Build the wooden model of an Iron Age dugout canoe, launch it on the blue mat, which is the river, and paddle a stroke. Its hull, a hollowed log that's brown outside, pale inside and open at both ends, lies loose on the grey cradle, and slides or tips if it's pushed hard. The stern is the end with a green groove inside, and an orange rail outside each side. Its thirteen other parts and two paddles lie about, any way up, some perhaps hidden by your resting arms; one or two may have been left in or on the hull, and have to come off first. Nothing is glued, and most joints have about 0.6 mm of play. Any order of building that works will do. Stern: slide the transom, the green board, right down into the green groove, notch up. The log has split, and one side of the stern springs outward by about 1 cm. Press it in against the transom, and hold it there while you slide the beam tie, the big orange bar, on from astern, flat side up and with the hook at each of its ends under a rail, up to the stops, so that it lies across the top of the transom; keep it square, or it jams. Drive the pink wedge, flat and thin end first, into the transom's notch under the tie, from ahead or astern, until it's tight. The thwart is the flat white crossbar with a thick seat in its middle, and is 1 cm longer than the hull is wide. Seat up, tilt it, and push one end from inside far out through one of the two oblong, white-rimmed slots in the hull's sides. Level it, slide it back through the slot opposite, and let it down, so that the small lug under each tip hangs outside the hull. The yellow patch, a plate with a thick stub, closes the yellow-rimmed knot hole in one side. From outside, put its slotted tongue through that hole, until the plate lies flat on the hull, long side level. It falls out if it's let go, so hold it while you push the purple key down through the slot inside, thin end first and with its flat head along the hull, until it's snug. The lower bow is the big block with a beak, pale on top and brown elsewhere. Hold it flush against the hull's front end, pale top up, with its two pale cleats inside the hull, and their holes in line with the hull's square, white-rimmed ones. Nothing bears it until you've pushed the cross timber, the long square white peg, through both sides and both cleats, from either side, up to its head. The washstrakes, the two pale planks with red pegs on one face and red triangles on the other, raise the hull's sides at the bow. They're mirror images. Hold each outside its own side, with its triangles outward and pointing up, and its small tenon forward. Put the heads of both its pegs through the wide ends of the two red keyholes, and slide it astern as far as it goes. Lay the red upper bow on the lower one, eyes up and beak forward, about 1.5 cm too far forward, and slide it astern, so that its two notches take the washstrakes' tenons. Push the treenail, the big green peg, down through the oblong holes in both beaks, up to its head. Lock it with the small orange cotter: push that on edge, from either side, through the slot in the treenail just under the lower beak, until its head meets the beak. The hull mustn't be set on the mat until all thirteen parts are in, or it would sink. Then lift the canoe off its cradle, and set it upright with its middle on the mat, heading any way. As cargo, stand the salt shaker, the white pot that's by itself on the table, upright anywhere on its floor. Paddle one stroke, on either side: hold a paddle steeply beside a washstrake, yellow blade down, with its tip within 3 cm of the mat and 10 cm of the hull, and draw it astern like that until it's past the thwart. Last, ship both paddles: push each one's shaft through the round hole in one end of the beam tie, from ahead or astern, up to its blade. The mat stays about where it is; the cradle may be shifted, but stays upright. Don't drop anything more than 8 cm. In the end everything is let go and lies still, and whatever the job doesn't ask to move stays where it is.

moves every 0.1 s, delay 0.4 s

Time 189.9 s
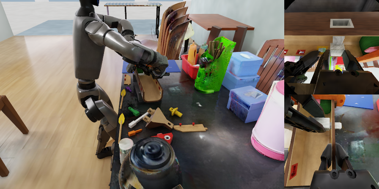C532 R517608463486574566598501519008e493550405 L510607474550586510481499598028e475550508

L495501499
L495501499
L495501499
L495501499
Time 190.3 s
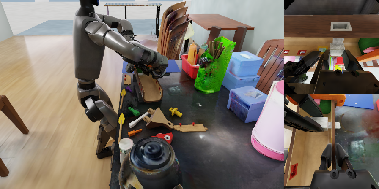C532 R517608463486574566598501519008e493550405 L508607473550586510481499598028e475550508

L494502499
L495502499
L497502499
L498502500
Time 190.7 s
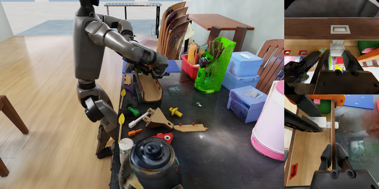C532 R517608463486574566598501519008e493550405 L507606473551586510481499598028e475550508

L498501500
L498501500
L498501500
hold
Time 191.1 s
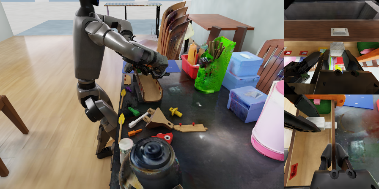C532 R517608463486574566598501519008e493550405 L506607473551586510481499598028e475550508

hold
L500502500
L500503501
L500504501
L500505501
L500504501
L500504501500501501490
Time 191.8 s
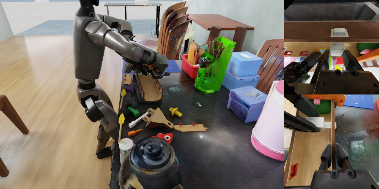C532 R517608463486574566598501519008e493550405 L506607473550586510481499598028e475550508

L500502501
L500502501
L498502501
L496502501
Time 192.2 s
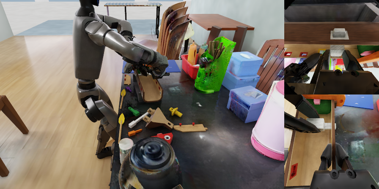C532 R517608463486574566598501519008e493550405 L506608473550586510481500598028e475551508

L496502501
L497502501
L498502501
L499503501
L499502501
